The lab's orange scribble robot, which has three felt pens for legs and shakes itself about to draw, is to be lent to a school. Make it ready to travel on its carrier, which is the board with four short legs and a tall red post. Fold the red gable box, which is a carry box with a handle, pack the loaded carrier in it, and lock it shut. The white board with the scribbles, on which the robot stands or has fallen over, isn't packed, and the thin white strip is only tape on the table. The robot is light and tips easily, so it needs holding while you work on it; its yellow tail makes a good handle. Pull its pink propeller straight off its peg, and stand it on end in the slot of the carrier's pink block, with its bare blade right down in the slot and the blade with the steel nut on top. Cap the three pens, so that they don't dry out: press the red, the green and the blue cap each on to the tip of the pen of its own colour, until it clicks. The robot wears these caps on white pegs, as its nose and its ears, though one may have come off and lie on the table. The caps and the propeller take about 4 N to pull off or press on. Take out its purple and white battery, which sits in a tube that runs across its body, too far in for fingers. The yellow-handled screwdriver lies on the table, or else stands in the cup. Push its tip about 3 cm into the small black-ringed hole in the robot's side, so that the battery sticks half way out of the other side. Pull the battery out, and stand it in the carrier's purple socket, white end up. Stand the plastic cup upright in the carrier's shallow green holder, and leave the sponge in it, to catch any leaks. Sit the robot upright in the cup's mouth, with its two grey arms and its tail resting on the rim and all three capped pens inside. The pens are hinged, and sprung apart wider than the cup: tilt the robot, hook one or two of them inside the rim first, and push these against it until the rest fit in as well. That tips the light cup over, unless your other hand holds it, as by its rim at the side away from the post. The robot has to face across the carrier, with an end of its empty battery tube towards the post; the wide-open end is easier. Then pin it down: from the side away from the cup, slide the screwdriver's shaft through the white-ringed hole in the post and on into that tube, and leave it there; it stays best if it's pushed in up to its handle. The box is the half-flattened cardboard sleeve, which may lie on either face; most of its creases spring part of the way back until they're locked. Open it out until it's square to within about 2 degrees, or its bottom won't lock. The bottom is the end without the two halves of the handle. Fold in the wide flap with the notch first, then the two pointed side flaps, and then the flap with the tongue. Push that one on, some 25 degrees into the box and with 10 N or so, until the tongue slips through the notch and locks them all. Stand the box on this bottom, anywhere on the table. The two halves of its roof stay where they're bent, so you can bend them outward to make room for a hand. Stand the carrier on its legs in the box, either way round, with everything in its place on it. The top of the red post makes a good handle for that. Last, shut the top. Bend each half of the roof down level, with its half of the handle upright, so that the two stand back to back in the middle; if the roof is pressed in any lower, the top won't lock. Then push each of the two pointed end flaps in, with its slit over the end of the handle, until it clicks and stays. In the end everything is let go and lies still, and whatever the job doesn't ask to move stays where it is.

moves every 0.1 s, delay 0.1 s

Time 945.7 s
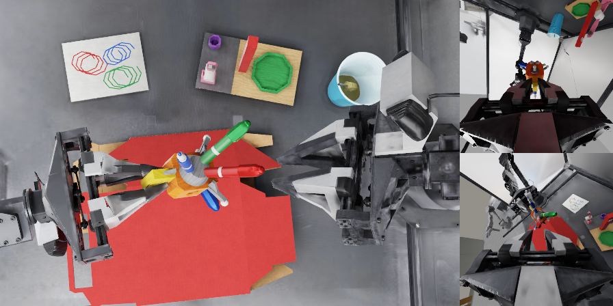C585 R522624254412547498529557577027 L490638254596518521475526593012

R522498514495512501500 L511498529488487497490
R514506519497515501500 L513498532486485497490
R508512522499517501500 L513498534486485497490
R500516524500517502500 L512497532485485496490
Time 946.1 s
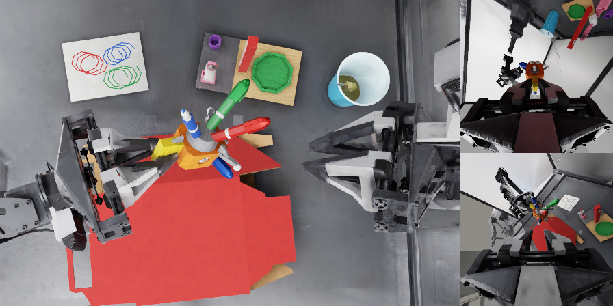C585 R530623259411546509539563567027 L493638263593518533462540584012

R495516526502517503500 L512498533485485496490
R490517528501516502500 L512498531486486496490
R487516526501513501500 L511498528487487497490
R488514521501510500500 L508498521490490498490
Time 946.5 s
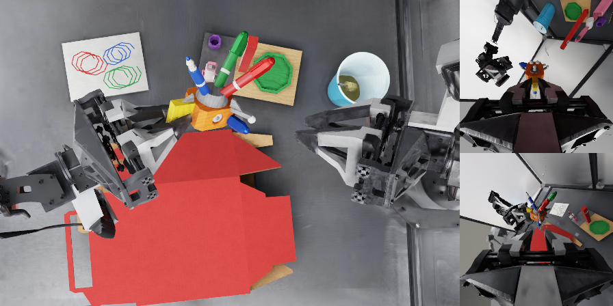C585 R528627267413542526549567555027 L497637274587521545451554568012

R491512520501509499500 L506498515492492498490
R493511518500507498500 L505498512494494498490
R493511517499506497500 L504498511495495498490
R494509515499506498500 L504498509495496498490
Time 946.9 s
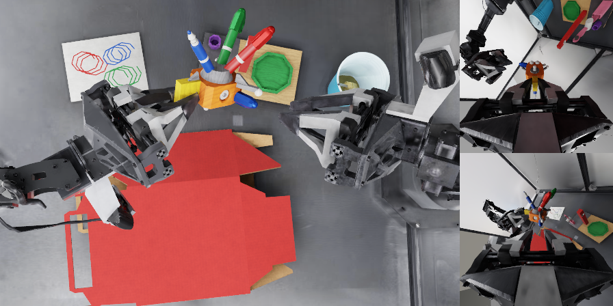C585 R525630273416543534554568549027 L498637279583524551446561559012

R495506512499505499500 L503498508496497498490
R496503511500504500500 L503498507496497498490
R496501512500504500500 L503498507496497498490
R496501512500504500500 L503498506496497499490
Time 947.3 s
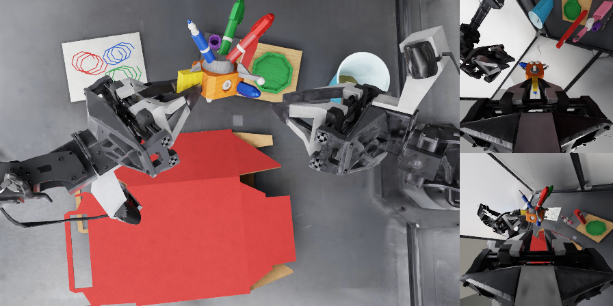C585 R523633276418545536558568545027 L499637282581525553445563554012

R496501511500504500500 L503498505497498499490
R497498508 L502498503
R499496506 L502499502
R499496505 L501498502
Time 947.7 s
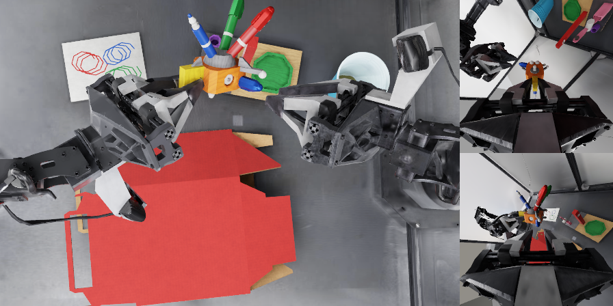C585 R522635278420546538559568542027 L500637283580526554444565551012

R499497504 L501498502
R499497504 L501498501
R500496504 L501498501
R499497505 L501498501
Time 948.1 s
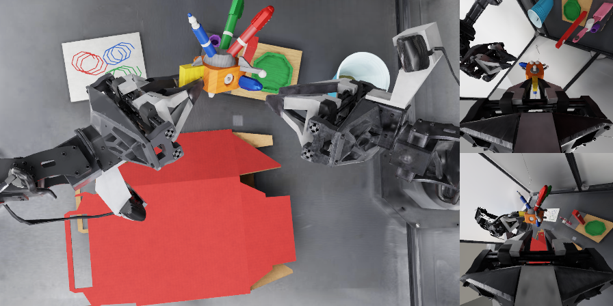C585 R522634278420546539559568542027 L500637283580526555444565551012

R499497505 L501498501
R500496504 L501498501
R500496504 L501498501
R500496504 L501498501
R500496504 L501498501
R500496504
R499497504
R499499503
R500500502
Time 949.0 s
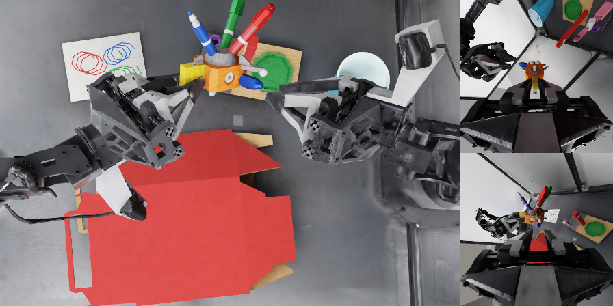C585 R522634279420545539559569542027 L500637284580525555444565551012

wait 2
R494504503501499501500
R489507506
R491508505501499501500
R492509505
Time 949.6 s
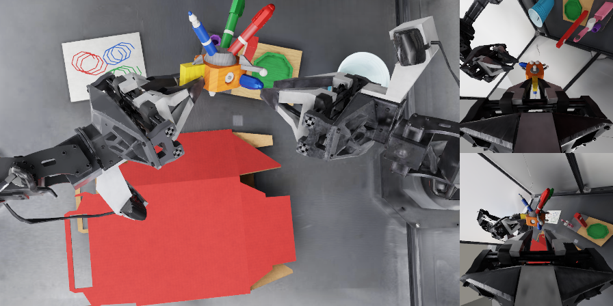C585 R520634280419543539558569543027 L500637284580525555444566551012

R493510504
R493511503499499500500
R495509502
R495509502
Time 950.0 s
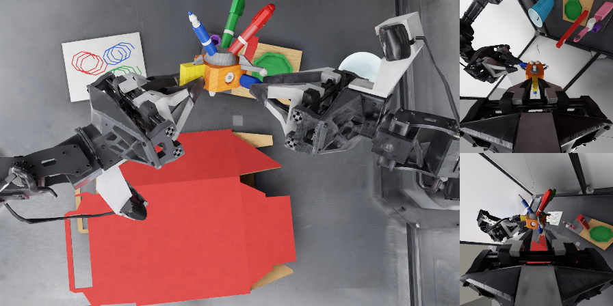C585 R517635281418542539557570544027 L500637284580525555444565551012

R495511503
R494511503
R496509502
R498507501
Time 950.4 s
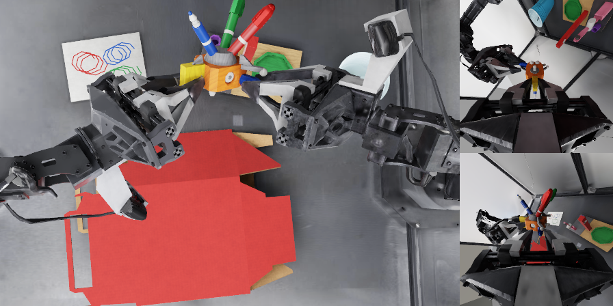C585 R515636282418542539557570544027 L500637284580525555444565551012

R499506500
R500505499
R500504499
R501504499
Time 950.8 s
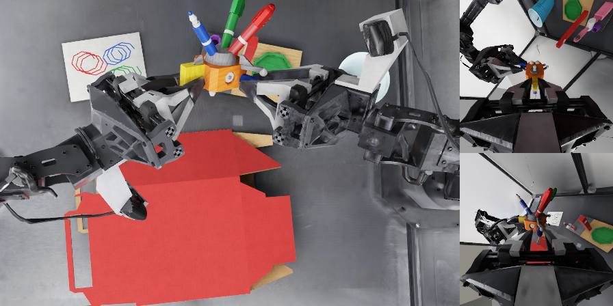C585 R515637282418543539557570544027 L500637284580525555444565551012

R501504500
R501503499
R500504499
R500504499
R501504499
R501504499
R501504499
R501504499
R501503499
R501504499
R501503499
R501502499
R500503499
R500503499
R501502500
R501503500
R501503500
R501502499
R501502499
R501503500
R501505500
R502506499
R502504499500500499472
R501504499500500499472
R501503500500500500486
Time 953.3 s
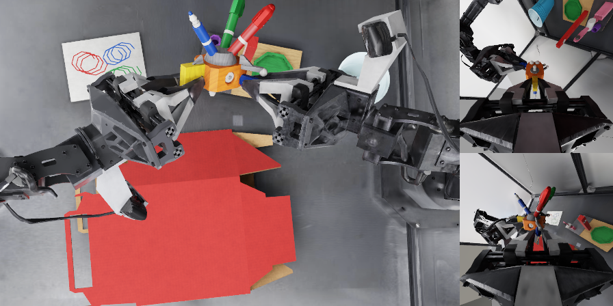C585 R515638283418543539557570543013 L500637284580525555444565551012

R501501499500500500487
R501502499500500500487
R510497495
R518493491
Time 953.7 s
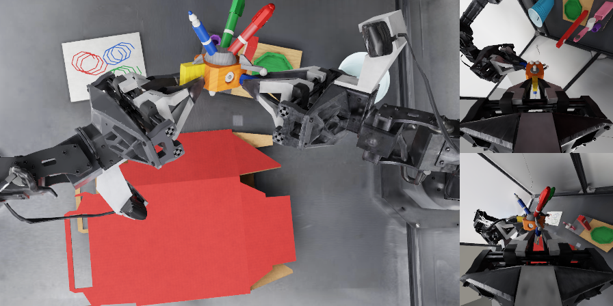C585 R515638283418543539557570543013 L500637284580525554444565551012

R520493484497500497490 L501501498502501501490
R517497479494499494490 L502504496504502502490
R510502471489498490490 L504508493507505505490
R506501468485498488490 L506513490509507508490
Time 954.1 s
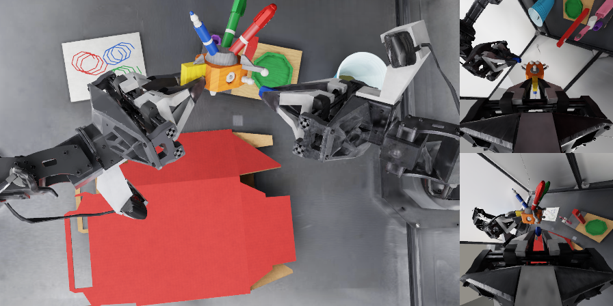C585 R521637278421549537561569540013 L500637284580524554444564554012

R506500469485498485490 L507518487511509510490
R507499471486498483490 L508520485512510511490
R510494478488498482490 L509522484514511512490
R512490484489498481490 L509523483515512513490
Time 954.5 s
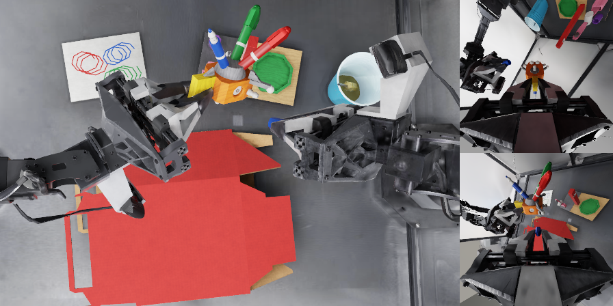C585 R524637268432568526573562530013 L503640281583526550444549567012

R511487493490499480490 L509523482515512513490
R510484501491501479490 L508523483515512513490
R505484507492501479490 L508523483514511512490
R501485508492501479490 L508523484514511512490
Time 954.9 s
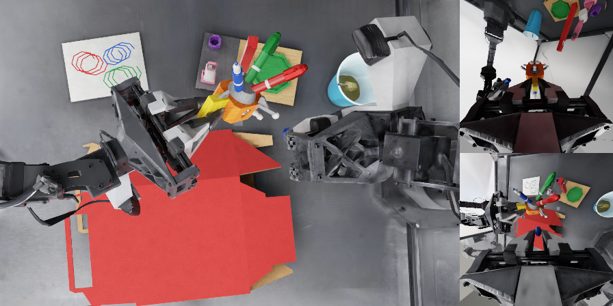C585 R527633266451586517586544525013 L507646276585530544448528581012

R495488509491500480490 L507521484513510511490
R491492507491499482490 L506519485511509510490
R492495505493499487490 L504514489508507507490
R493497502495499491490 L503510491506505505490
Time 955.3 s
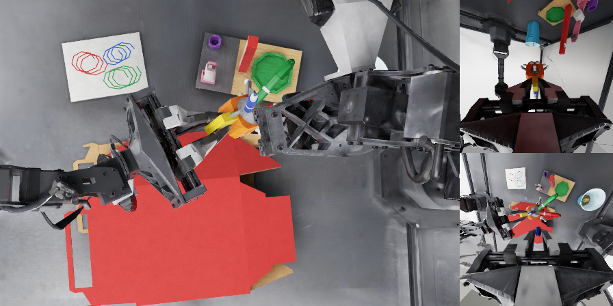C585 R525630270473596508595525521013 L509652272585534539455509589012

R494498500496499493490 L502507493504504504490
R494499500496498494490 L502507492504504504490
R494500501496498495490 L502506494504504503490
R494499501495499495490 L503505493504504503490
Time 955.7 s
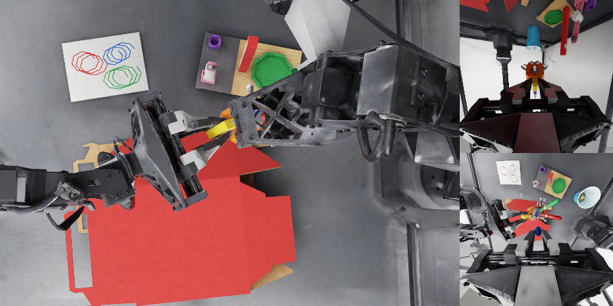C585 R522631270483598503596516522013 L510654271585536538459502591012

R495498501495499495490 L503505493504504503490
R498498500497499497490 L502503494502502502490
R500497499 L501500495
R501496498 L501499496
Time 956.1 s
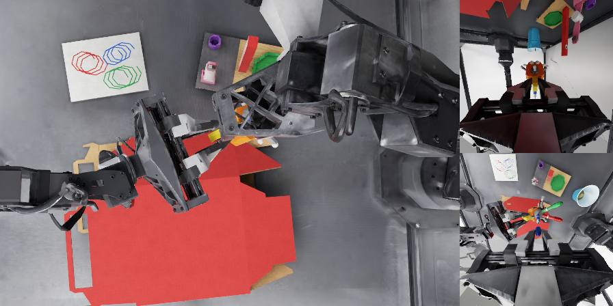C585 R520631271489599499597511522013 L510656270585537537461498592012

R502496499 L501499496
R502496499 L501499496
R502496498 L501500496
R502496498 L501500496
R502496498 L501500497
R502496498 L500499497
R502496498 L500499496
R502496498 L500499498
R502496498
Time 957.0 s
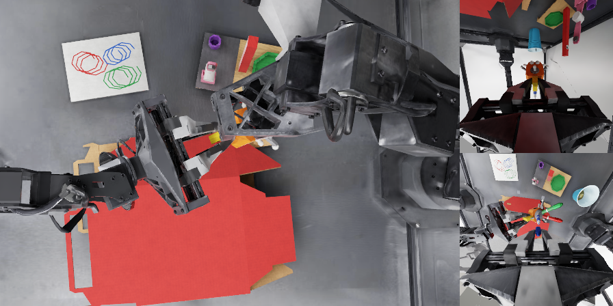C585 R520631271489599499597511522013 L511656269585538536461499592012

R502496499
R502497500
R501498499
R501498499
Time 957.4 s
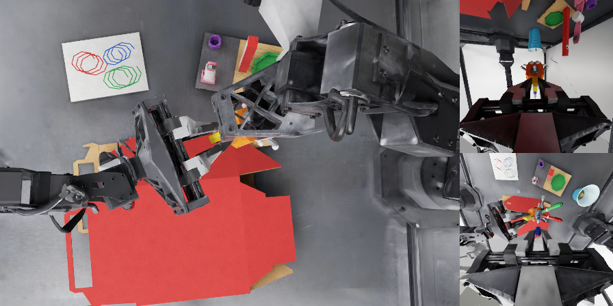C585 R520631271489599499597511523013 L511656269585538536462498592012

R501498500
R501498500
R502497499
R501498499
R501498499
R501498499
R501498500
R501498500
R501498499
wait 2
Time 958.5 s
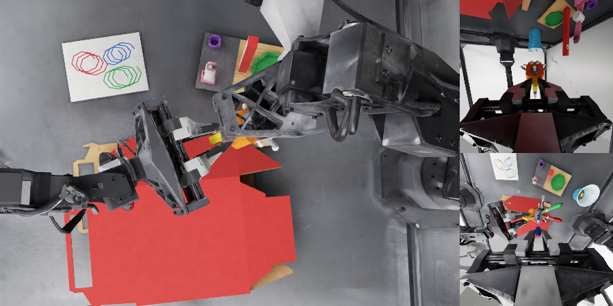C585 R520631271488599499597512523013 L511656269585538536462498592012

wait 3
R500502502
R500504504
R499506505500500501490
R500508505
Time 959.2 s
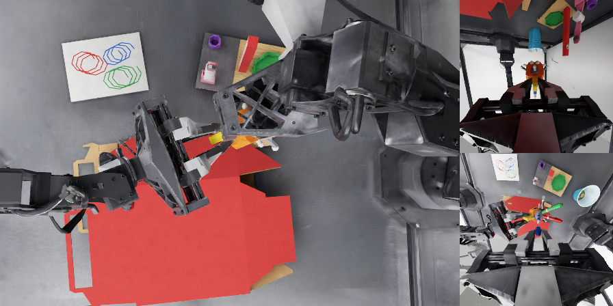C585 R520631271487599499597513523013 L511656269585538536462498592012

R500507503
R500507501
R500507500
R500507500
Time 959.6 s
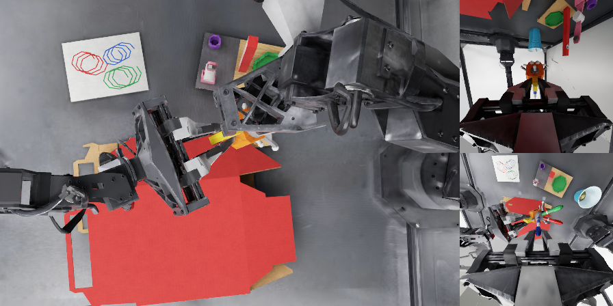C585 R520632272486599499596514522013 L511656269585538536462498592012

R500505500
R500504500
R501503500
R501503500
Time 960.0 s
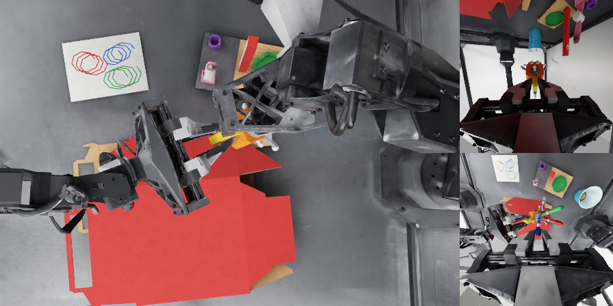C585 R520633272486599499596514522013 L511656269585538536462498592012

R500503500
R500502500
R500503500
R500502500
R500502500
R500502500
R500502500
R500502500
R500502500
R500502500
R500502500
R500502500
R500502500
R500502500
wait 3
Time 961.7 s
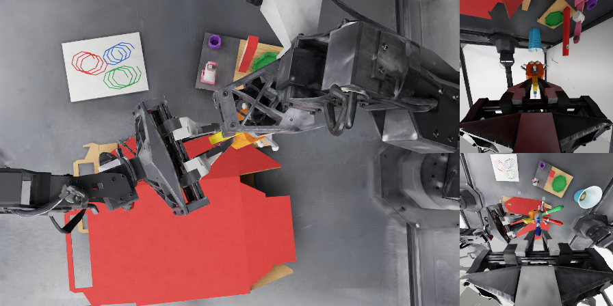C585 R520634272487599499596513523013 L511656269585538536462498592012

hold
R499502500
R499503500
R500503500
R500503500
R500503500
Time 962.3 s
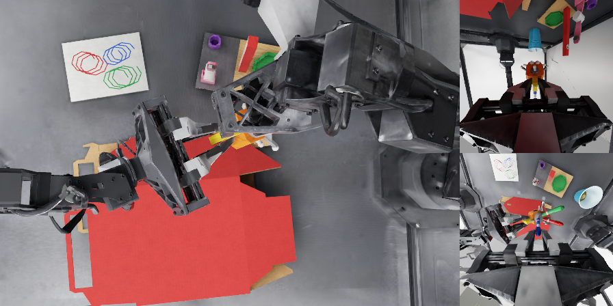C585 R520635272487599499597513523013 L511656269585538536462498592012

R500502500
R500501500
R501501500501500501490
R501501500
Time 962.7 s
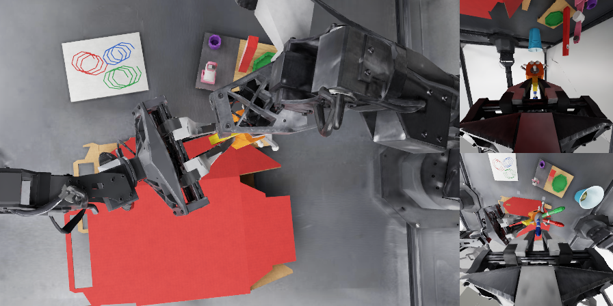C585 R519637272488599498597512523013 L511656269585538536462498592012

R501500499
R500500500
hold
hold
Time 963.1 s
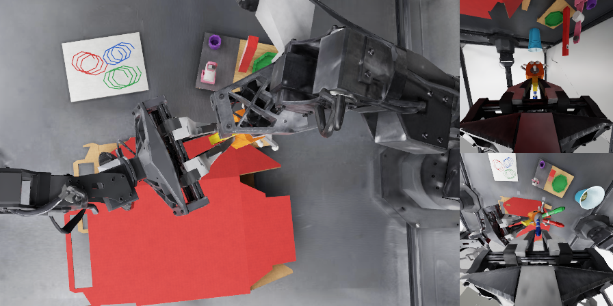C585 R520637272487599499597513523013 L511656269585538536462498592012

hold
R500501500502500500490
R500502499
R500505499
R499507499
R499506499
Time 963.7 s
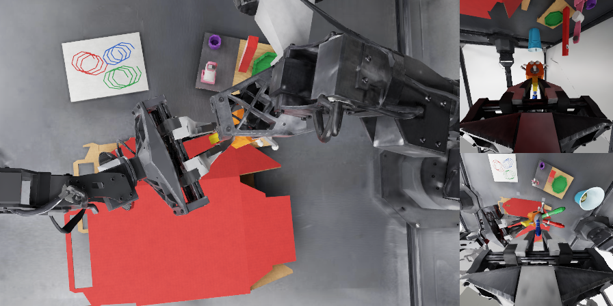C585 R520639272487599500596513523013 L511656269585538536462498592012

R499507500
R499508500
R499508499
R499507499
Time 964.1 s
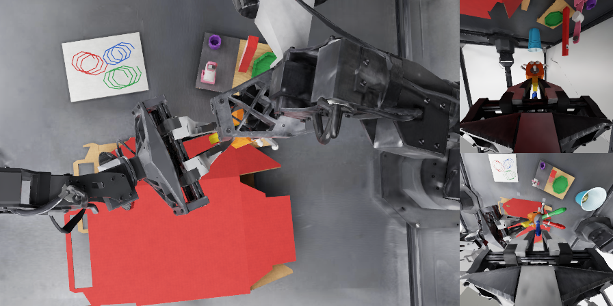C585 R519640272486599500596514523013 L510656269585538536462498592012

R499507499
R499506499
R499506499
R498507499
R498507499
R499506500
R499506500
R498507499
R499505499
R499503499
R499501499
R499500500
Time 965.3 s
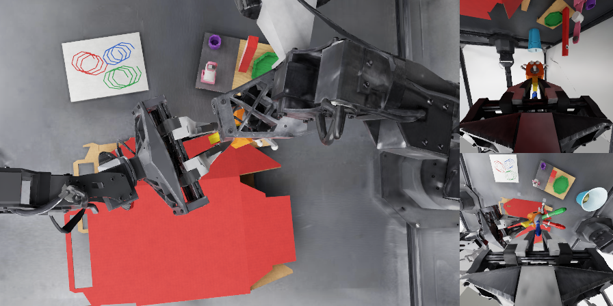C585 R520640272485599501596514523013 L510656269585538536462497592012

R498500500500501499515
R498500500500501499515
R498500500500501499512
R497500499
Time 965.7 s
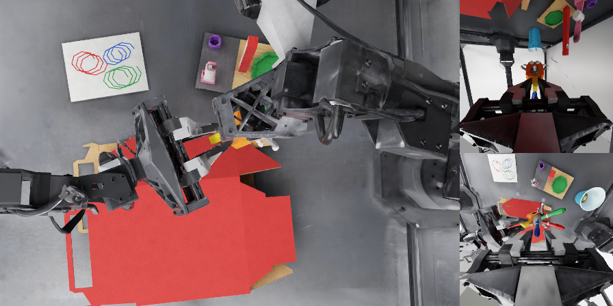C585 R520640272487599501597513523026 L511656269585537536462497592012

R497500499
R497500499
R497500499
R499484499
R501468500
R507467511500496503500
